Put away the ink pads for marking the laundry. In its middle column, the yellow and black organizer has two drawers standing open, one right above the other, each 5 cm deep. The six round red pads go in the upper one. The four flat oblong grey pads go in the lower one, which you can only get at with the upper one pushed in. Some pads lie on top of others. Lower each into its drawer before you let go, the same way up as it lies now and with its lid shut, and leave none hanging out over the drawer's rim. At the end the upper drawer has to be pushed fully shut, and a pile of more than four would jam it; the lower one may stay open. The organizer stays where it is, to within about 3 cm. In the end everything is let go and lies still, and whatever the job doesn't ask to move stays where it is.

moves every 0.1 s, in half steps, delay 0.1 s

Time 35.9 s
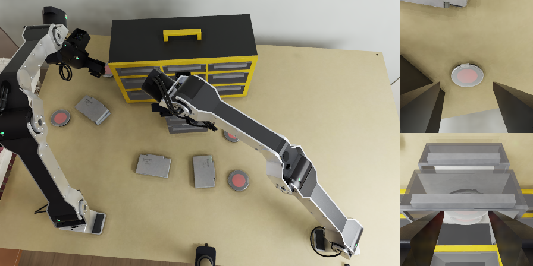C567 R493670344495587549400499492060 L418683385515593534410499543067

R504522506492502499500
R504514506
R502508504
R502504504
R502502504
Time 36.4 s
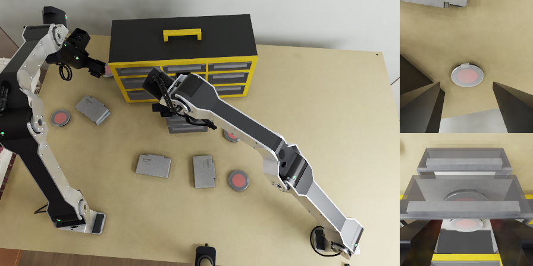C567 R493672345496589546400499492060 L418683385515593534410499543067

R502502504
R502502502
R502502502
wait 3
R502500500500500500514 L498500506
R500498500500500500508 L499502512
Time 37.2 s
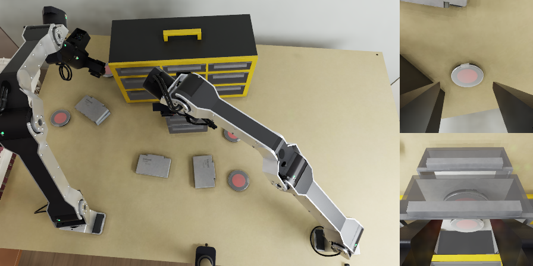C567 R494672345496589545400499493061 L418683385515593534410499543067

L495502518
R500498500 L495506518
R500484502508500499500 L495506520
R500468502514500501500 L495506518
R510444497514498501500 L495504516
